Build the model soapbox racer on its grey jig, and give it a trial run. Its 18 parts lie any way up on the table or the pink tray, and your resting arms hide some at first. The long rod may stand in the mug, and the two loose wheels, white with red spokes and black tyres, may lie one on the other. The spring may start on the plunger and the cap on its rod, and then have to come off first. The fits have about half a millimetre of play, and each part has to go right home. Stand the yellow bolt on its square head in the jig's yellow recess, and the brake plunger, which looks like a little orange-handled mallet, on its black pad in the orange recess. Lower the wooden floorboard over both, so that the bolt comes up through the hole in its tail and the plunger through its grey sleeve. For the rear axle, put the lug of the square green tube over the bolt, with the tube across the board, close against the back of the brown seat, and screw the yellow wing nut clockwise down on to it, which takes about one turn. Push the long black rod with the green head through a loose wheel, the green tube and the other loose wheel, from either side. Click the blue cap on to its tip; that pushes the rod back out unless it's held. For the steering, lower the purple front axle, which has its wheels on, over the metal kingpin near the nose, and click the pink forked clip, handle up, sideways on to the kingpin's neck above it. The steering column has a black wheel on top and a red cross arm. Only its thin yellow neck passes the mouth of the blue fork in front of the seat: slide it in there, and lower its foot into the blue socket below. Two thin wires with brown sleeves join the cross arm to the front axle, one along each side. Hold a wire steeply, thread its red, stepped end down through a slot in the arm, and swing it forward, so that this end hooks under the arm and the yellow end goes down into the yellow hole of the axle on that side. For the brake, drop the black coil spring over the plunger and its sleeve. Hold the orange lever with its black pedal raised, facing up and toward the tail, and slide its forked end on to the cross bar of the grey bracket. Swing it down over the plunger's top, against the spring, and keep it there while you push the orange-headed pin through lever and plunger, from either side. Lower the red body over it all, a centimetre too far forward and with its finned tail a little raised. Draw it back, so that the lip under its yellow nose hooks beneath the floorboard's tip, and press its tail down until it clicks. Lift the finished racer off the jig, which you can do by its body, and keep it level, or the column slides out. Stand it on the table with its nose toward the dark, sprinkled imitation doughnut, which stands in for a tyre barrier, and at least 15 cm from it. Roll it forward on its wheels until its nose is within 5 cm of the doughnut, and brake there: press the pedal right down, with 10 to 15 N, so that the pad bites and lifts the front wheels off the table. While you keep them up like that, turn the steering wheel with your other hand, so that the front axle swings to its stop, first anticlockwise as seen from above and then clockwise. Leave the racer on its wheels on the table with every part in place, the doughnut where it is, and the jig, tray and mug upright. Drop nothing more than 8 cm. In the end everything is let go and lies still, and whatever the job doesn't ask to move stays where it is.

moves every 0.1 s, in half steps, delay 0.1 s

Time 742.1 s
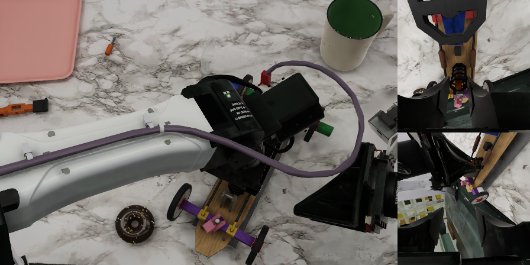C565 R528632283417544534549587509061 L506646295517595524589496455035

hold
hold
hold
L500496500
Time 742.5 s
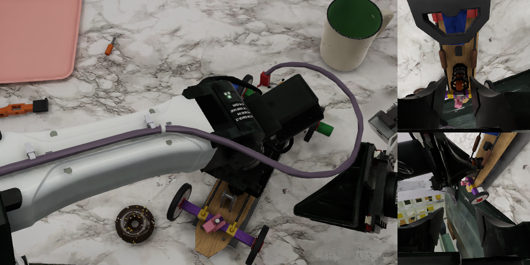C565 R528632283417544534549587509061 L505647295516596525589496455041

L500494500
L501484502
L501472504
L504450505
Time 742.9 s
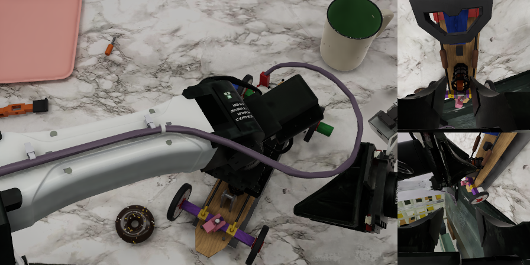C565 R528632283417544534549587509061 L505647295515596524589497455041

L509428508
L510404513
L502394513502502496500
L470400520498508501500
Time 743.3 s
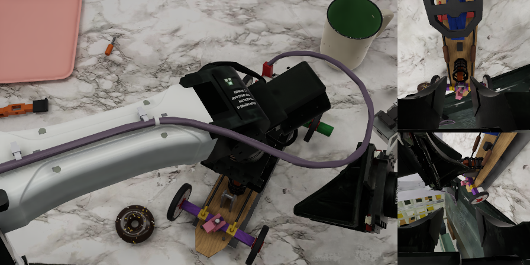C565 R528632283417544534549587509061 L506639295515596524589497455041

L445410527496516505500
L401436545491526512500
L373446554490536513500
L356448561488548511500
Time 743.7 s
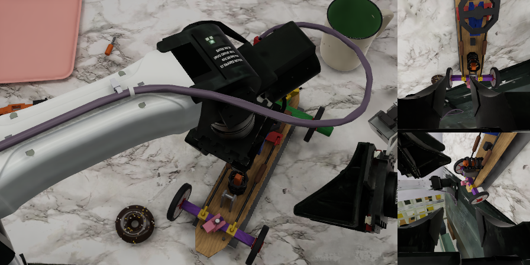C565 R528632283417544534549587509061 L497631301510597521588501452041

L347456563488556511500
L342470559485562514500
L342482557482566516500
L345484557481568514500
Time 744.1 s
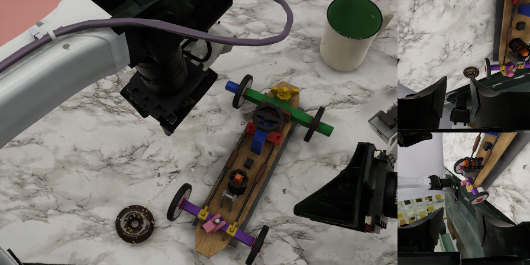C565 R528632283417544534549587509061 L472626314504599515579506438041

L345484557482568513500
L347484560482570513500
L352486567482570513500
L354486573482570513500
